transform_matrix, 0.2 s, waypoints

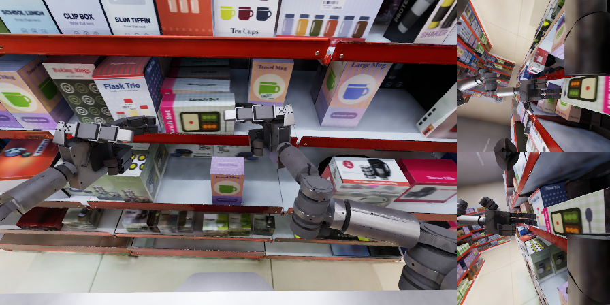R 504 -21 150, -4 100 3, -45 -4 89, 162, tips -101 5 163, -213 -170 115, -194 -198 114, -51 -80 41, -35 -101 42. L 424 220 155, -16 -99 5, 50 -12 -86, 168, tips -106 4 160, -206 188 108, -183 212 108, -47 84 40, -29 104 40. Base. Camera 35 -1 560, 66 -2 -75, -1 -100 1
right matrix: -0.893 -0.448 -0.038 0.504 -0.021 -0.042 0.999 -0.021 -0.449 0.893 0.028 0.150; gripper: 0.162; thumb: -0.101 0.005 0.163; index: -0.213 -0.170 0.115; middle: -0.194 -0.198 0.114; ring: -0.051 -0.080 0.041; little: -0.035 -0.101 0.042
left matrix: -0.852 0.500 -0.156 0.424 0.108 -0.124 -0.986 0.220 -0.512 -0.857 0.051 0.155; gripper: 0.168; thumb: -0.106 0.004 0.160; index: -0.206 0.188 0.108; middle: -0.183 0.212 0.108; ring: -0.047 0.084 0.040; little: -0.029 0.104 0.040
base: 0.000 0.000 0.000

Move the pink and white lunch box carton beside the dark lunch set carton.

right matrix: -0.893 -0.448 -0.033 0.504 -0.016 -0.041 0.999 -0.013 -0.449 0.893 0.029 0.149; thumb: -0.101 0.004 0.163; middle: -0.194 -0.198 0.113; ring: -0.051 -0.080 0.042; little: -0.035 -0.101 0.041
left matrix: -0.852 0.500 -0.156 0.416 0.108 -0.124 -0.986 0.223 -0.513 -0.857 0.052 0.155; thumb: -0.105 0.004 0.160; index: -0.206 0.188 0.107; middle: -0.183 0.212 0.107; little: -0.029 0.104 0.039
